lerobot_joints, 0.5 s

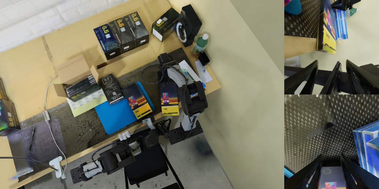R joints -1 108 69 -46 1 15, 349 -311 21, 8 -2 -100, -28 -96 -1, 46. L joints -86 130 53 61 -21 -82, 100 -217 30, 42 -86 -27, -11 -35 93, 68. Camera 40 -47 1139, 23 -8 -97, -36 -93 -1
{"right_j1.pos": -1.4, "right_j2.pos": 108.5, "right_j3.pos": 68.8, "right_j4.pos": -45.9, "right_j5.pos": 0.7, "right_j6.pos": 15.0, "right_grip.pos": 47, "left_j1.pos": -85.5, "left_j2.pos": 130.2, "left_j3.pos": 52.5, "left_j4.pos": 60.6, "left_j5.pos": -20.7, "left_j6.pos": -81.7, "left_grip.pos": 70}

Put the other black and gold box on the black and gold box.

{"right_j1.pos": -1.3, "right_j2.pos": 108.8, "right_j3.pos": 68.5, "right_j4.pos": -44.5, "right_j5.pos": 0.9, "right_j6.pos": 15.4, "right_grip.pos": 47, "left_j1.pos": -84.8, "left_j2.pos": 136.2, "left_j3.pos": 57.1, "left_j4.pos": 63.2, "left_j5.pos": -17.7, "left_j6.pos": -81.4, "left_grip.pos": 71}
